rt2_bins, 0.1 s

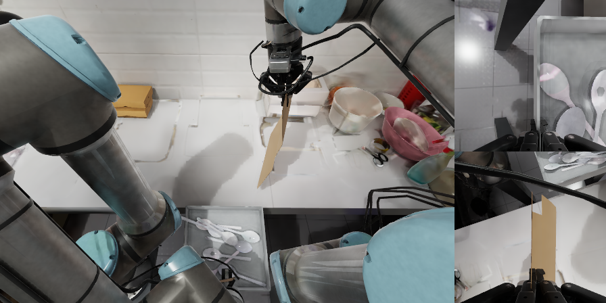R 370 -155 351, -5 -22 -97, 29 93 -22, 3. L -37 6 -1, 31 0 -95, 95 0 31, 4. Camera -108 9 750, 61 -1 -80, 0 -100 1

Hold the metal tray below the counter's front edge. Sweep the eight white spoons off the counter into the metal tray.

0 137 117 128 128 128 158 255 143 131 134 128 132 127 255
